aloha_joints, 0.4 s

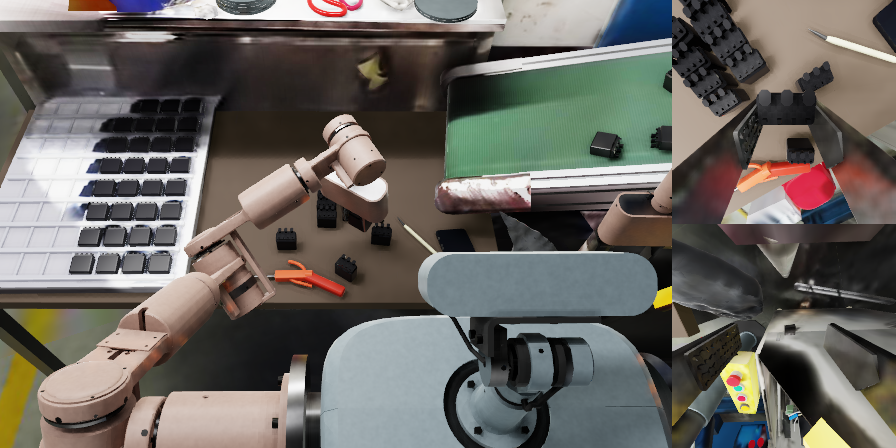R joints -53 65 90 -104 30 139 10, 425 -422 110, 1 -2 -100, -3 -100 2, 82. L joints -140 -102 147 -73 -32 98 -27, 536 93 95, 17 -12 -98, -58 -82 0, 41. Camera -140 137 1041, 57 0 -82, 0 -100 0
[-2.451, -1.776, 2.569, -1.272, -0.555, 1.711, -0.464, 0.50, -0.921, 1.130, 1.568, -1.809, 0.522, 2.421, 0.173, 1.00]

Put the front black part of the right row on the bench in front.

[-2.436, -1.780, 2.581, -1.312, -0.546, 1.735, -0.509, 0.46, -0.921, 1.130, 1.568, -1.809, 0.522, 2.421, 0.173, 1.00]
